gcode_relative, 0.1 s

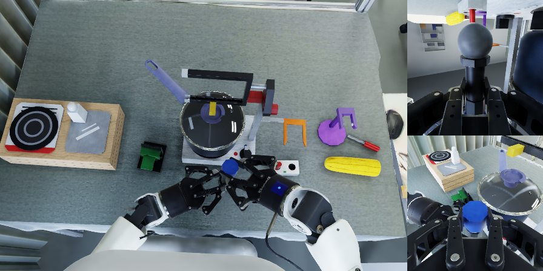R 334 -88 223, 51 71 -49, 81 -59 -1, 37. L 331 -85 146, 43 -90 7, 90 44 0, 26. Camera 122 -36 988, 36 1 -93, 4 -100 0

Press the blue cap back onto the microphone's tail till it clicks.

T1 G91 G1 X0.1 Y0.1 Z-3.3 A0.0 B0.0 C0.0 S0.0
T2 G91 G1 X0.2 Y0.1 Z0.4 A0.0 B0.0 C0.0 S0.0
